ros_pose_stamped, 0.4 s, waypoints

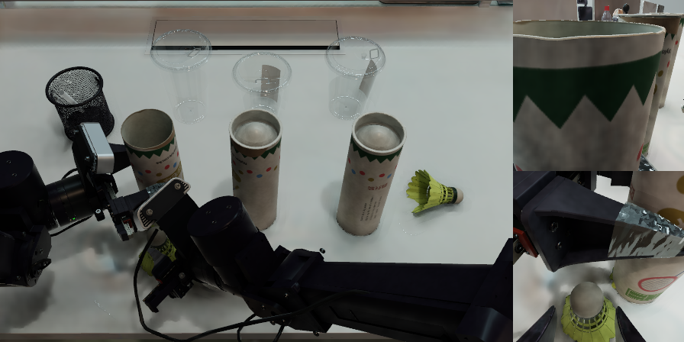R 342 139 72, 52 67 -53, 79 -62 -1, 41. L 431 151 118, 47 -88 -4, -88 -47 -1, 65. Camera -4 9 702, 59 1 -81, 1 -100 -1
right_pose: {position: {x: 0.3419, y: 0.1389, z: 0.0719}, orientation: {x: -0.787, y: -0.381, z: -0.435, w: 0.216}}
right_gripper: {position: 0.0406}
left_pose: {position: {x: 0.4307, y: 0.1512, z: 0.1176}, orientation: {x: 0.618, y: -0.374, z: 0.595, w: 0.352}}
left_gripper: {position: 0.0654}

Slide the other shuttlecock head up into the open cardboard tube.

right_pose: {position: {x: 0.3534, y: 0.1538, z: 0.0587}, orientation: {x: -0.782, y: -0.380, z: -0.441, w: 0.221}}
right_gripper: {position: 0.0413}
left_pose: {position: {x: 0.4307, y: 0.1512, z: 0.1176}, orientation: {x: 0.618, y: -0.373, z: 0.596, w: 0.352}}
left_gripper: {position: 0.0244}
